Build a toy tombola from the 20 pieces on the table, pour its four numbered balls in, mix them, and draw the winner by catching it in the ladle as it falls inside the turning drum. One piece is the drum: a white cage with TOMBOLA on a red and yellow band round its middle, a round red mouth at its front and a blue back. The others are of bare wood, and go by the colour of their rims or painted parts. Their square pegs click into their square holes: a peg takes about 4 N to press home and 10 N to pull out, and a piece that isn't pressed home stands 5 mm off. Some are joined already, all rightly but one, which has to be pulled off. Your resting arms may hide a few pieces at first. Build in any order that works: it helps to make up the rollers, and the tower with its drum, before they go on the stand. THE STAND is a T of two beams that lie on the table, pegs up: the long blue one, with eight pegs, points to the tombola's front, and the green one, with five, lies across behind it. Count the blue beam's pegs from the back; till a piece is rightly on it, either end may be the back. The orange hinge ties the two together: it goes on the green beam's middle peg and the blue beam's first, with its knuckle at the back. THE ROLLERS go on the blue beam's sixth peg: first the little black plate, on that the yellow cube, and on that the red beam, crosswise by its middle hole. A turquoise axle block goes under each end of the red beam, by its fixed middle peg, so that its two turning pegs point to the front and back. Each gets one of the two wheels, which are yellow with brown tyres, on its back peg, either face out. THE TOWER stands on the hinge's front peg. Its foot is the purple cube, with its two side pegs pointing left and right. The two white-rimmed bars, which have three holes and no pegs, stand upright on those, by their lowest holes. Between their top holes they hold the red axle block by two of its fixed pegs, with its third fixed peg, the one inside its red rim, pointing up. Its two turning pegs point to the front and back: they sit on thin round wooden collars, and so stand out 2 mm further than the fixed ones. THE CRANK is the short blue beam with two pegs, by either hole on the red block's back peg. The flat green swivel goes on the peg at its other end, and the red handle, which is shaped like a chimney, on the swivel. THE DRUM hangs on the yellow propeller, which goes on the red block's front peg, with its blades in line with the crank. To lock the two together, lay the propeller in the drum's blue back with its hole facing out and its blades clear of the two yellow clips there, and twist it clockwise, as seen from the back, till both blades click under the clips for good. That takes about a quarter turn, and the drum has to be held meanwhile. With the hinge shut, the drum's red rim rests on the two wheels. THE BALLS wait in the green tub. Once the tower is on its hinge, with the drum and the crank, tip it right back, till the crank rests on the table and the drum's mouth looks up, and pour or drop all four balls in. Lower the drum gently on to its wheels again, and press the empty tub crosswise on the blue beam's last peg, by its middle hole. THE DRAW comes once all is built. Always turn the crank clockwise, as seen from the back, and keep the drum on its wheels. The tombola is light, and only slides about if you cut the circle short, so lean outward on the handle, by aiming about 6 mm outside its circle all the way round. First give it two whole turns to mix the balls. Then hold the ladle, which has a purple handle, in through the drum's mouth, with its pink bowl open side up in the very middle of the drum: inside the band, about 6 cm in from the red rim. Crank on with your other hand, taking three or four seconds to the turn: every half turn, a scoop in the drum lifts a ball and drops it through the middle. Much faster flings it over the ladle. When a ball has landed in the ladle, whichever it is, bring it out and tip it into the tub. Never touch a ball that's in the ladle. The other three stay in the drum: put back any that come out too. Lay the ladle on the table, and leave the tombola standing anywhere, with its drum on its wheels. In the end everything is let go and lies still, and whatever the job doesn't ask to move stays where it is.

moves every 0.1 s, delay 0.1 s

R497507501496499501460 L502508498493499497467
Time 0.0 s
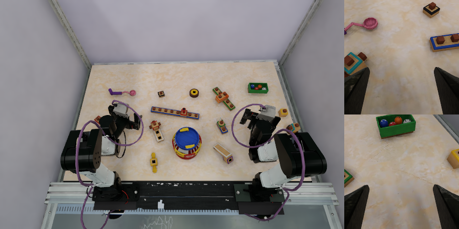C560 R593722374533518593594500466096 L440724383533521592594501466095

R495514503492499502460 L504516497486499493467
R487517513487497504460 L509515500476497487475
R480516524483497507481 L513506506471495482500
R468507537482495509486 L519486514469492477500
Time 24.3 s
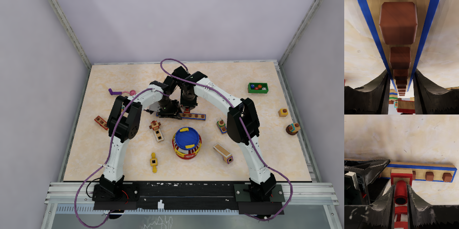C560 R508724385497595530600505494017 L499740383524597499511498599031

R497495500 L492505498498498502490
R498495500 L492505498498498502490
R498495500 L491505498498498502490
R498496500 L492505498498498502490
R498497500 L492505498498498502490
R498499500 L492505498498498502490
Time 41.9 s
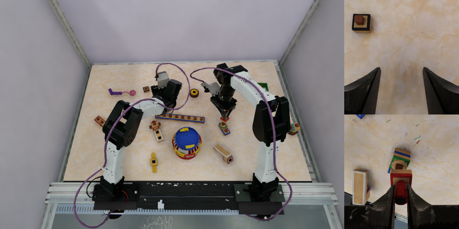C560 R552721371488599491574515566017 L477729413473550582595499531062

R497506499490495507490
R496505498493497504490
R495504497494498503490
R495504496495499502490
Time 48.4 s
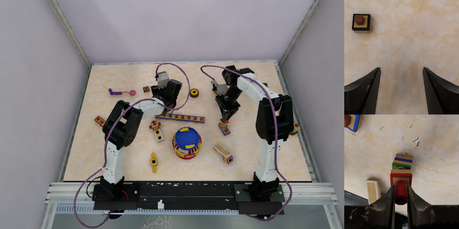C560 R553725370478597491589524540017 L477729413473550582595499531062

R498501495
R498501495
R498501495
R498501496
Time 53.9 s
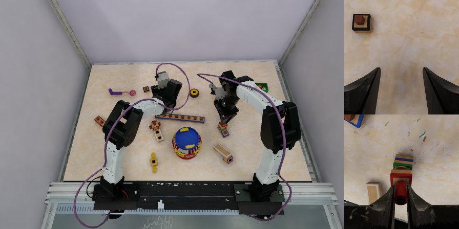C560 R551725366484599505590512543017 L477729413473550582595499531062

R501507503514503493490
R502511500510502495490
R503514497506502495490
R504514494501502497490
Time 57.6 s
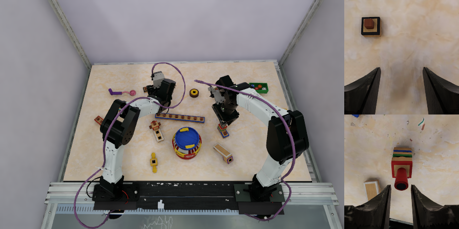C560 R551720362491599513591503542030 L467732415473553580595503530062

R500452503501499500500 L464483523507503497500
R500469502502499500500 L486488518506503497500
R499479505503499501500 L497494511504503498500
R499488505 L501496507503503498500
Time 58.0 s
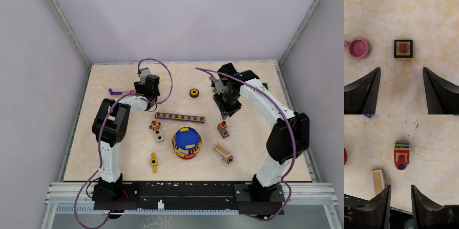C560 R550707365490598515591502542030 L454730420472552581595502531062

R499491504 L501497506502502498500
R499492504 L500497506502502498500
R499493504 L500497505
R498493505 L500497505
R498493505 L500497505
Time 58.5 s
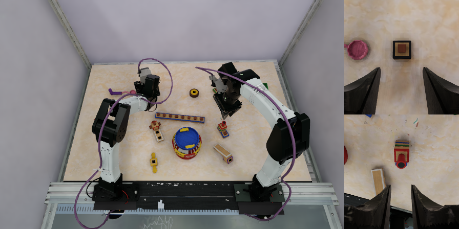C560 R550707365490598515591502542030 L455730420473551582595501531062

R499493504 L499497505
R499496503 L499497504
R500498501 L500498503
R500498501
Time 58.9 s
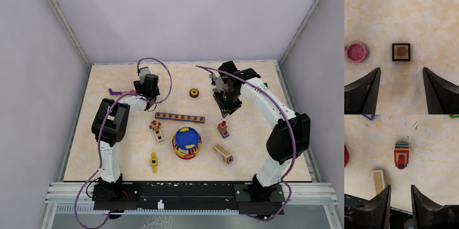C560 R550705366490598517591502542030 L454729421475551582596500530062

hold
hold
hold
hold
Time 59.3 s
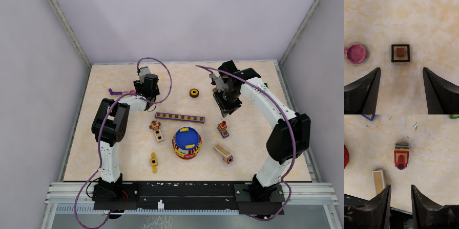C560 R550705366489598517591502542030 L455729421475550583596499529062

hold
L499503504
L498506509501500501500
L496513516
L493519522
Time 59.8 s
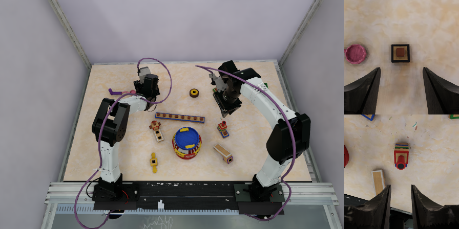C560 R550705366489598517590502543030 L455731422475550583596500529062

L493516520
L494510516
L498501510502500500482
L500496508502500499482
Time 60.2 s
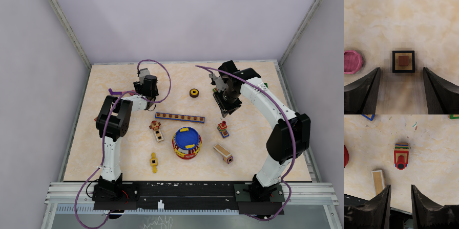C560 R550705366489598517590502543030 L452737426474551582596501530060

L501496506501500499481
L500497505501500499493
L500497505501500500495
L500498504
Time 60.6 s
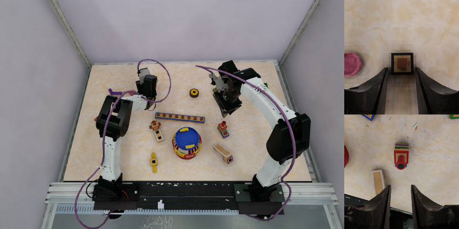C560 R550705366489598517590502543030 L452737426474550582596501529039

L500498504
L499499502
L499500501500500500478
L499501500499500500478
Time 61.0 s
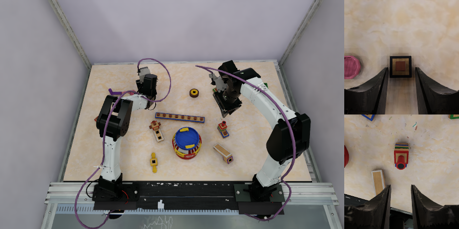C560 R550705366489598517590502543030 L453736427474550583596500529033

L500501500499500500485
L500501500500500500487
L500501499499500500487
L500502498499500500487
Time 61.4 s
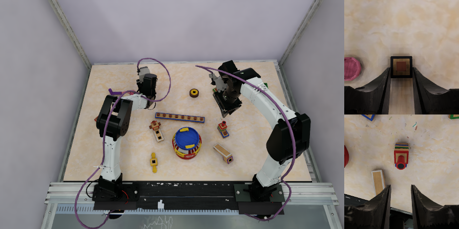C560 R550705366489598517590502543030 L452736428474550583596500529030

L500502498
L500502498
L500501498
L500502498
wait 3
L500500498499500501490
L499500496497500501490
L500492494495502502490
L501485492493503503490
L510473487488515505490
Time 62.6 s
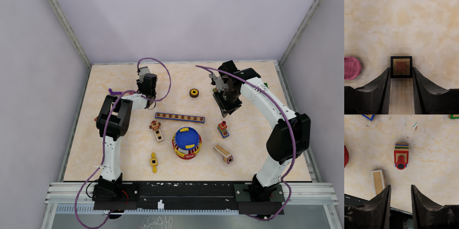C560 R550705366489598517590502543030 L452736427474552582596502529030

L517461482484527507490
L528461478484542507490
L535462479487551506490
L536474476490555505490
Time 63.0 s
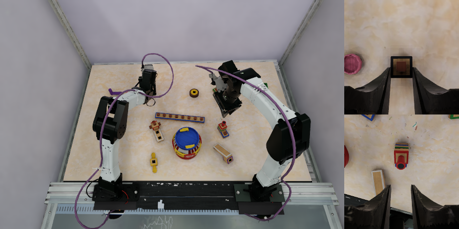C560 R550705366489598517590502543030 L458729422494564577599510499030

L536486473491557504490
L537490469495557502490
L537489465497557499490
L537485462502557495490
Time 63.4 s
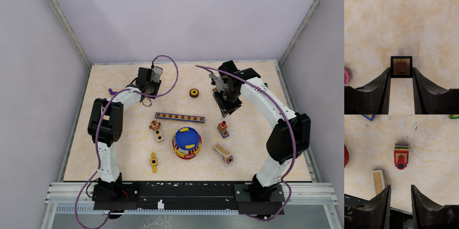C560 R550705366489598517590502543030 L465730416524572566589511456030

L537485458504557493490
L536487454507556489490
L537486453509555486490
L536483450512553482490
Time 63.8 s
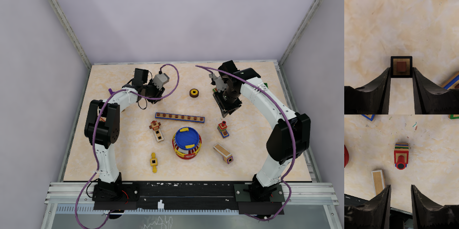C560 R550705366489598517590502543030 L474729406556569546558507419030

L536478450515551478490
L534473448519548474490
L532468449521546470490
L527469452522541468490
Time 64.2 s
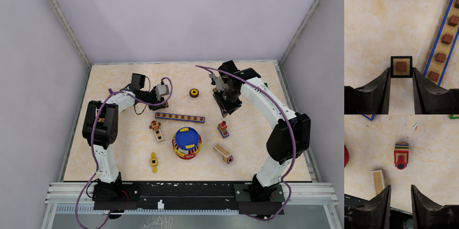C560 R550705366489598517590502543030 L482728394581555521519510402030

L523469457523536466490
L514487468515523476490
L507504479507512485490
L504509487502506492490
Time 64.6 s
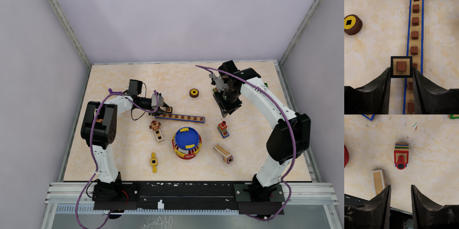C560 R550705366489598517590502543030 L486725385594534503495523403030

L502511489498503495490
L501507489497503496490
L501503489497503496490
L502501490497503496490
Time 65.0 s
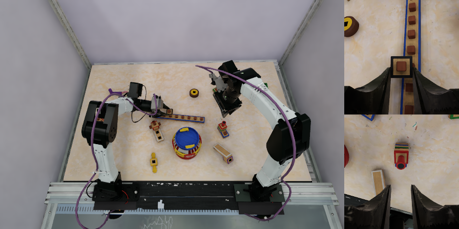C560 R550705366489598517590502543030 L487727384595532502493525403030

L502501490497503496490
L502501489496502496490
L502501489496502496490
L501501490496502496490
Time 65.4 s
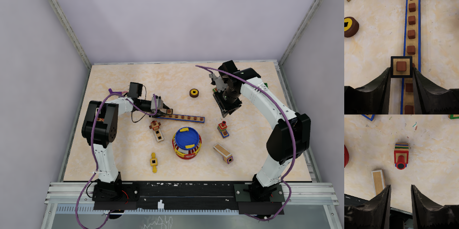C560 R550705366489598517590502543030 L487728384595532501493525403030

L501500493498502497490
L501499497
L500499498
L500500498
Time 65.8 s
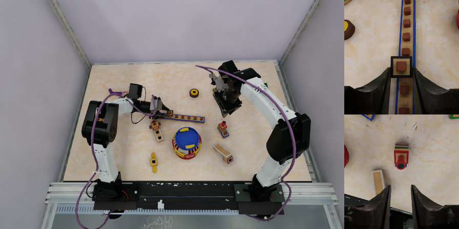C560 R550705366489598517590502543030 L487727382596528499492523403030

hold
hold
hold
hold
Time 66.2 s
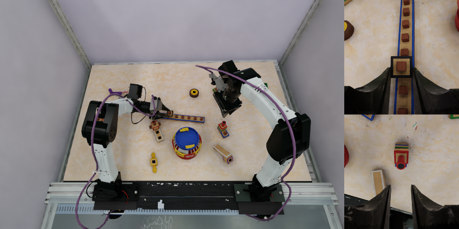C560 R550705366489598517590502543030 L487727381596528499492523403030

hold
L499499497499500500490
L498498494499501500490
L496498494
L495497495500502499490
L496496498
L498494501
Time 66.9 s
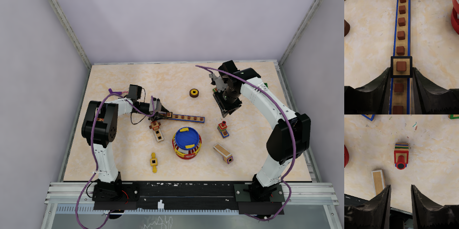C560 R550705366489598517590502543030 L485729379596529497491521403030

L501494503
L502493504
L502493505
L502493505
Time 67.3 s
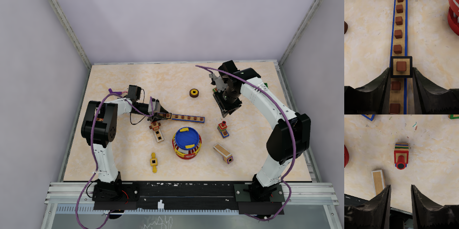C560 R550705366489598517590502543030 L485729379596529497491521403030

L502493506
L502493506
L502494506
L502496504
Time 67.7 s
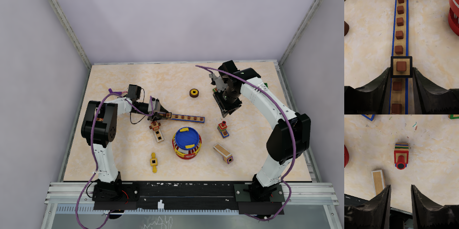C560 R550705366489598517590502543030 L485728380596528497490522403030

L501499501
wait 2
L501501500
L501502500
L501503501
L501504501
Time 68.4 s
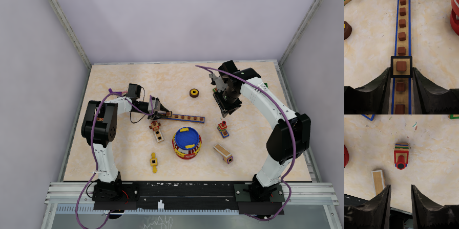C560 R550705366489598517590502543030 L486727380596528497490522403031

L501505501
L501505501
L501505501
L500506501
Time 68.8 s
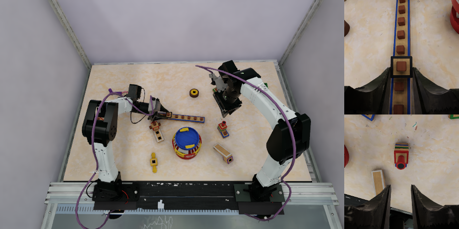C560 R550705366489598517590502543030 L486729380596528497490521403031

L500505500501499501490
L500505499
L502504501
L504504500501500501490
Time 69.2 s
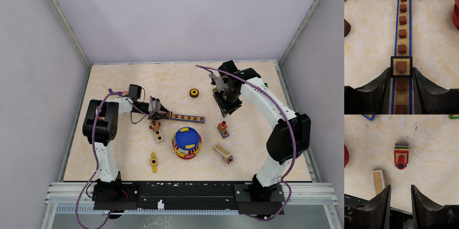C560 R550705366489598517590502543030 L486729381596527497490523403031

L505505501501500501490
L506506501502501501490
L505505501
L503505500
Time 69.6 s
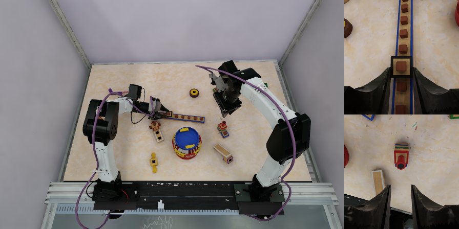C560 R550705366489598517590502543030 L486729382596527497491524403031

L503504499500500502490
L503503499499500502490
L503503499
L503503499
L503503499
L503503499
L503503499
L502503499
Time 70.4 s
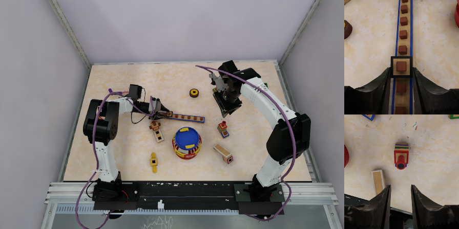C560 R550705366489598517590502543030 L487729381596527497490524403031

L500503500
L500503500
L500503501
L499503501
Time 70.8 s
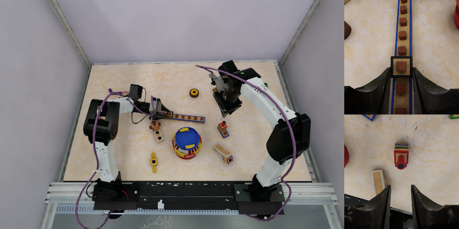C560 R550705366489598517590502543030 L487729381596527496490523403031

L499503500
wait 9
L499504498499500501490
L499505497498501502490
L498508496495500505490
L497510496492500509490
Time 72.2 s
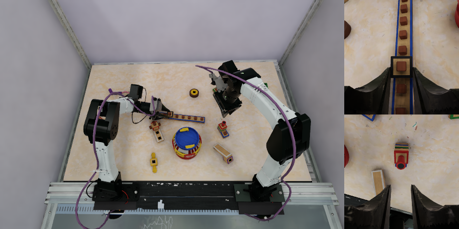C560 R550705366489598517590502543030 L487730381596528497490523403031

L497512495489499512490
L496513494486499515490
L495515493486499517490
L495516493485499518490
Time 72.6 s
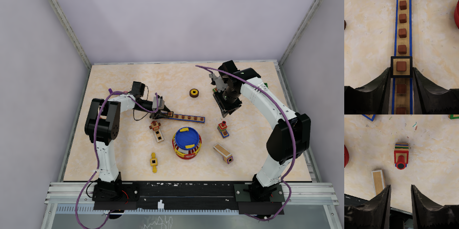C560 R550705366489598517590502543030 L487730382593536495488516402031

L494517494486499517490
L494518495487499517490
L493522495489499515490
L493526495490499514490
